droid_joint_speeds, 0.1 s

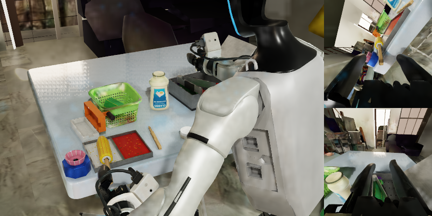R joints -38 -70 45 -2 72 -20 -48, 386 -291 150, 94 -35 -7, -35 -94 1, 41. L joints -10 51 -34 29 32 -43 42, 259 174 23, 86 -52 -4, -28 -40 -87, 65. Camera -261 594 571, 58 -66 -48, -75 -66 0

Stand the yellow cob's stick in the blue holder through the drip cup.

[0.00, 0.00, 0.00, 0.00, 0.00, 0.00, 0.00, 0.48, -0.16, -0.16, -0.63, 0.52, -2.54, -0.98, -1.72, 0.15]
